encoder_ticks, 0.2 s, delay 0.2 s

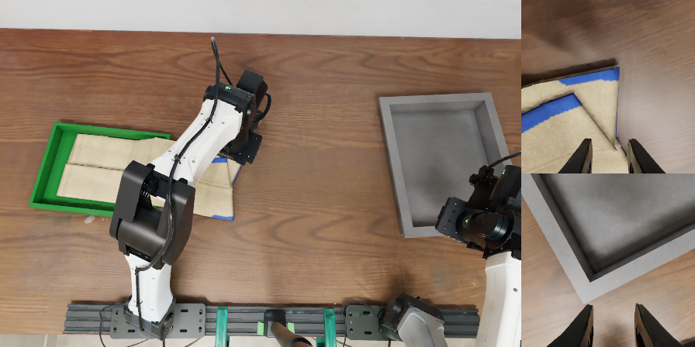R joints -25 59 54 -66 -1 -1, 197 -338 175, 30 -14 -94, -41 -91 0, 26. L joints -25 118 94 -66 -1 -3, 360 95 79, 0 1 -100, -35 -94 -1, 23. Camera 43 51 885, 32 -2 -95, 1 -100 2
1768,2716,2667,1296,2039,2039,26,1765,3390,3113,1300,2041,2012,23

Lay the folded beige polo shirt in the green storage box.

1768,2716,2667,1296,2039,2039,26,1750,3401,3125,1297,2020,1980,24
